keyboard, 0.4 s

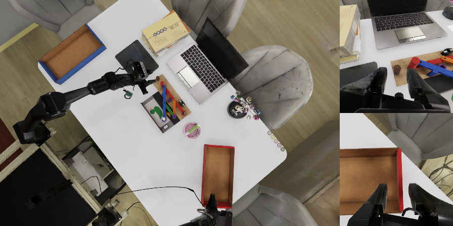R 212 965 -364, 43 90 -3, -9 1 -100, 35. L -93 987 267, 73 63 26, 34 0 -94, 32. Camera 1063, 0 100 9, 100 0 0

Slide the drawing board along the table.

R> d1 f1 L> x1
